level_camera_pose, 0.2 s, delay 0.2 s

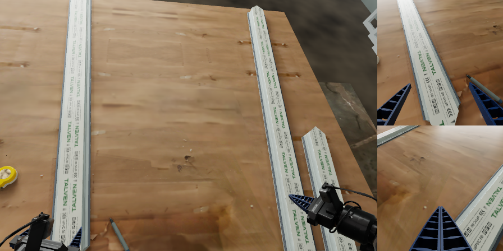R 481 797 263, -58 59 57, 71 2 70, 0. L -240 796 144, 13 61 78, 99 0 -17, 101. Camera 941, 13 83 54, 99 -15 0
R620699316442559557571502570000 L440699286513561578599500483101

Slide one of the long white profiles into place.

R589702319426557537546502589000 L436703307503562579600500496101
